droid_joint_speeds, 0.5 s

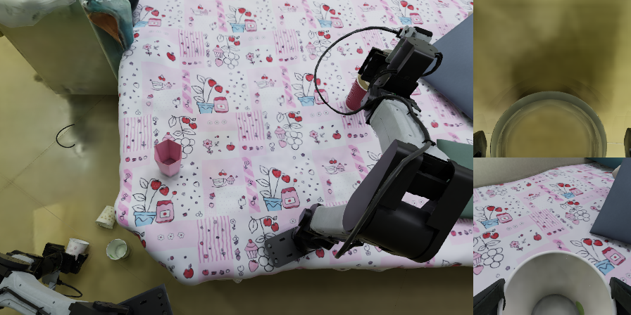R joints -47 79 49 11 4 -1, 291 -558 689, 60 -73 -33, -76 -64 4, 72. L joints 49 200 120 -11 23 -90, 296 468 30, 29 -25 -92, 65 76 0, 96. Camera 5 19 1161, 35 -23 -91, -39 -92 8

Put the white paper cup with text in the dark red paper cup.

[-0.01, 0.09, -0.11, 0.20, 0.00, 0.00, 0.29, 0.00, 0.00, 0.00, 0.00, 0.00, 0.00, 0.01]
